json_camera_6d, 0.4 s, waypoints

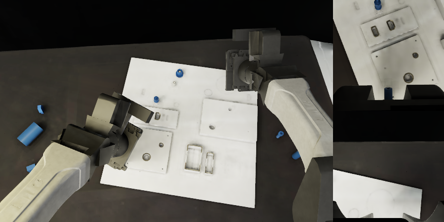R 196 -77 787, -6 -26 96, 100 -5 4, 51. L -110 116 703, 21 8 97, 86 46 -22, 11. Camera 735, 1 -42 -91
{"right": {"position": [0.196, -0.077, 0.787], "rotation": [-0.041, -0.964, -0.262, 0.998, -0.054, 0.044], "gripper": 0.051}, "left": {"position": [-0.110, 0.116, 0.703], "rotation": [0.466, -0.885, -0.025, 0.860, 0.459, -0.223], "gripper": 0.011}}

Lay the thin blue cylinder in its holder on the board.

{"right": {"position": [0.255, -0.073, 0.759], "rotation": [0.044, -0.950, -0.308, 0.999, 0.048, -0.003], "gripper": 0.050}, "left": {"position": [-0.054, 0.097, 0.690], "rotation": [0.351, -0.934, -0.072, 0.920, 0.358, -0.161], "gripper": 0.004}}
